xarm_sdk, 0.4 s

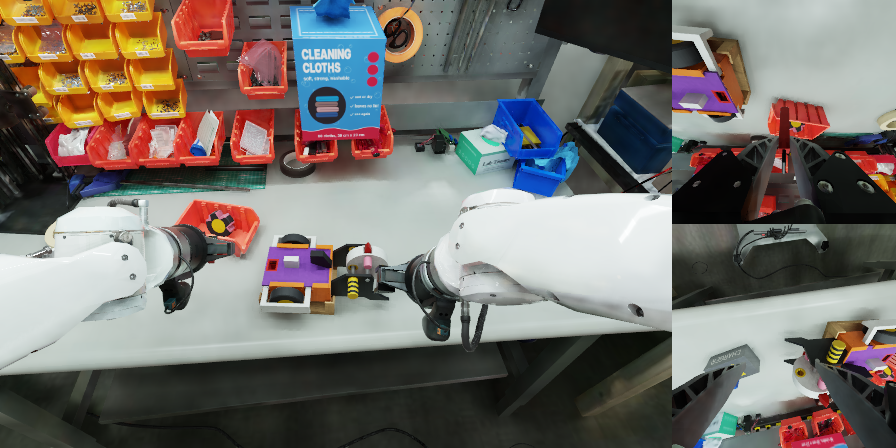R 434 -149 134, 44 5 -90, 15 98 13, 83. L 544 198 161, 69 -6 -72, 9 100 0, 11. Camera 96 17 658, 68 -8 -73, -12 -99 0
right.set_servo_cartesian([433.5, -148.7, 133.5, 171.7, 24.9, 167.9])
right.set_gripper_position(840)
left.set_servo_cartesian([543.6, 198.3, 161.3, -179.9, 43.9, 175.1])
left.set_gripper_position(116)

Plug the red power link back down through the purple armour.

right.set_servo_cartesian([433.6, -148.7, 133.5, 171.7, 24.9, 167.9])
left.set_servo_cartesian([542.2, 146.3, 165.6, -180.5, 43.9, 172.7])
left.set_gripper_position(0)
